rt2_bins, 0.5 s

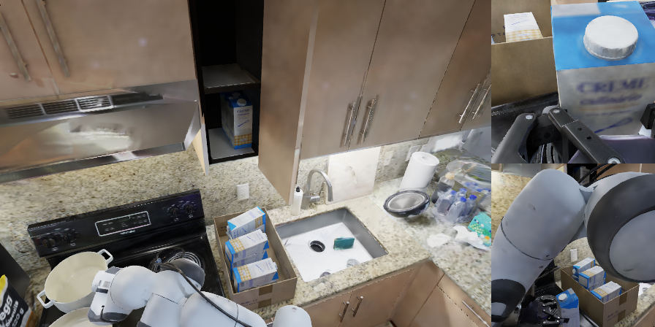R 374 287 139, -14 -93 -35, -99 15 0, 67. Camera -253 157 1198, 81 -15 -57, -18 -98 -1

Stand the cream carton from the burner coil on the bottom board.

0 135 116 193 129 130 153 174
